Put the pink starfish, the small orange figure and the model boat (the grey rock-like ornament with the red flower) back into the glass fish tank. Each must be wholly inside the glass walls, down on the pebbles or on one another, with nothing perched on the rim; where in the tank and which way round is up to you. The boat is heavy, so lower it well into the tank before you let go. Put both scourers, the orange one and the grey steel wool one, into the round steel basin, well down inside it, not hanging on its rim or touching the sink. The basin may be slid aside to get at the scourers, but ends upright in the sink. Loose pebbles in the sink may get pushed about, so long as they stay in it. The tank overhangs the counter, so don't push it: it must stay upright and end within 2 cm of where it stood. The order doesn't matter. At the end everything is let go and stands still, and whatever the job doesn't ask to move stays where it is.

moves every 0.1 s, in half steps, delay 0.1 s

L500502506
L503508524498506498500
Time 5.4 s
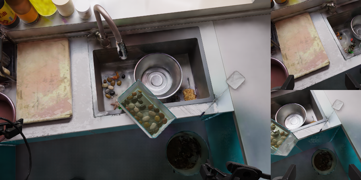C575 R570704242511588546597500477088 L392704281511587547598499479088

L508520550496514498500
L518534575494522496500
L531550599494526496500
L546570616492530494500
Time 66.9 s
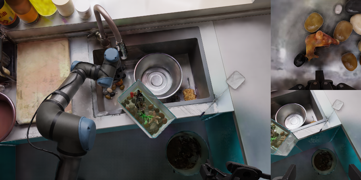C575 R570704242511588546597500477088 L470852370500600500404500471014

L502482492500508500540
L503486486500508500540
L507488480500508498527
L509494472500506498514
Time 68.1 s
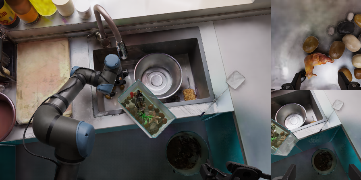C575 R570704242511588546597500477088 L472850360501600499402500478068

L505504486500502500500
L504502490
L504506492
L504506494
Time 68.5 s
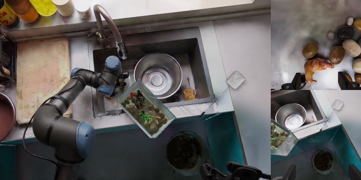C575 R570704242511588546597500477088 L472850358501600499402500479068

L504508494
L502510494
L502512494
L502512494
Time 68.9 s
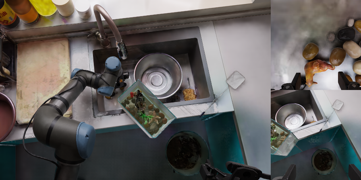C575 R570704242511588546597500477088 L473851358501600500402501479068

L502512494
L502510494
L502510494
L502510494
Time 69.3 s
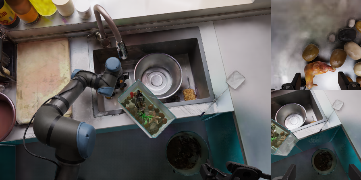C575 R570704242511588546597500477088 L473852357501600500402501479068

L502512494
L502512494
L500512494
L500510494
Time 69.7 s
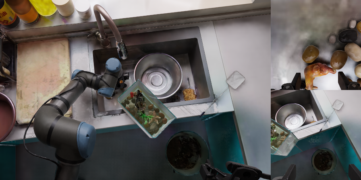C575 R570704242511588546597500477088 L473852357501600500402501479068

L500510494
L502510494
L502510494
L502510496
